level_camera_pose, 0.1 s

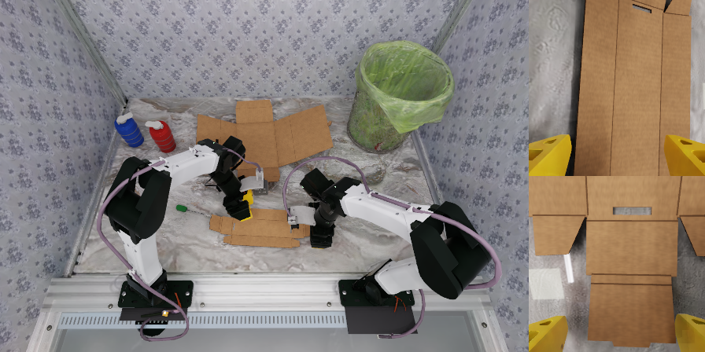R 147 822 289, -14 99 -2, 6 3 100, 70. L -52 800 349, 49 81 -33, 0 -38 -92, 61. Camera 853, -1 87 50, 100 1 0
R537706322486599498506503600070 L487700337549581467500462408061

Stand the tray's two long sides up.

R534707324484599500506501600071 L487700337549581467500462408060
